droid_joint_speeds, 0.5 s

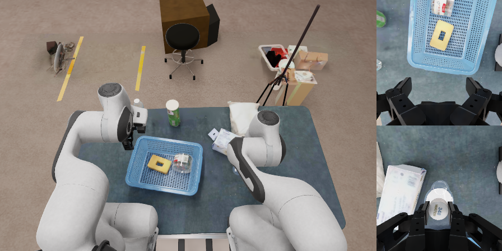R joints 1 -45 2 -169 2 124 56, 285 -236 218, 0 0 -100, -99 16 0, 29. L joints 0 -42 1 -154 1 113 45, 326 256 304, 0 0 -100, -100 0 0, 85. Camera -107 14 1174, 50 1 -87, 1 -100 0

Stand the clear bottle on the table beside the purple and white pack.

[0.00, 0.18, 0.00, -0.11, 0.00, 0.30, 0.00, 0.99, 0.00, 0.00, 0.00, 0.00, 0.00, 0.00, 0.00, 0.00]
